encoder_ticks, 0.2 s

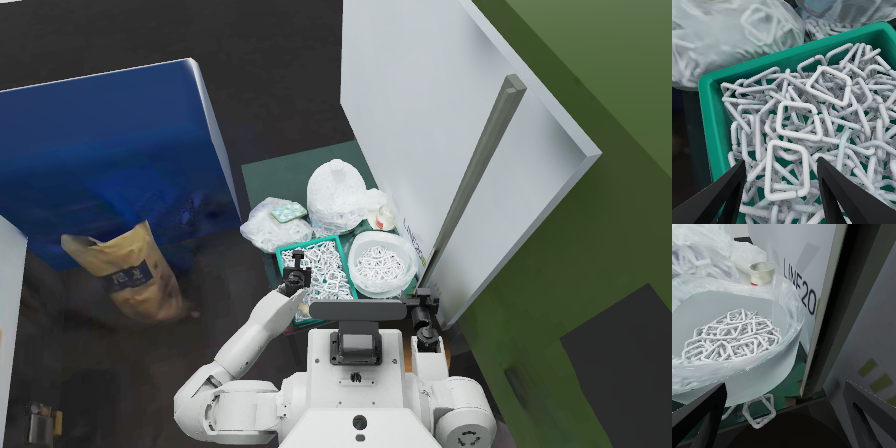R joints 31 -4 -2 125 -5 -26 0, 442 -244 164, 92 1 -38, 1 -100 -1, 89. L joints 5 35 -33 -108 61 39 -47, 558 179 98, 69 1 -72, -4 -100 -5, 55. Camera -113 44 1509, 53 0 -85, 0 -100 1
2402,1999,2021,3473,1990,1747,2052,89,2108,2442,1669,824,2738,2496,1516,55

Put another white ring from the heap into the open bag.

2402,1999,2021,3473,1990,1747,2052,89,2105,2440,1664,833,2724,2484,1525,57
